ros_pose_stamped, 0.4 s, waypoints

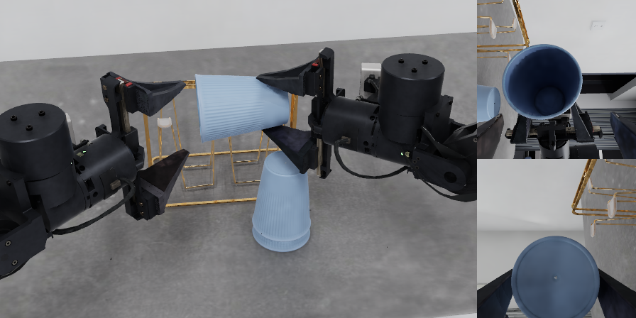R 254 -40 222, 63 78 -6, -3 -6 -100, 65. L 207 68 235, 66 -75 0, 0 -1 100, 88. Camera -340 74 598, 79 -11 -61, -13 -99 0
right_pose: {position: {x: 0.2544, y: -0.0395, z: 0.2220}, orientation: {x: -0.690, y: 0.238, z: -0.233, w: 0.643}}
right_gripper: {position: 0.0645}
left_pose: {position: {x: 0.2066, y: 0.0683, z: 0.2349}, orientation: {x: 0.662, y: 0.250, z: 0.253, w: 0.660}}
left_gripper: {position: 0.0878}

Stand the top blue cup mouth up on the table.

right_pose: {position: {x: 0.2526, y: -0.0379, z: 0.2301}, orientation: {x: -0.676, y: 0.234, z: -0.230, w: 0.660}}
right_gripper: {position: 0.0243}
left_pose: {position: {x: 0.2066, y: 0.0684, z: 0.2349}, orientation: {x: 0.662, y: 0.250, z: 0.253, w: 0.660}}
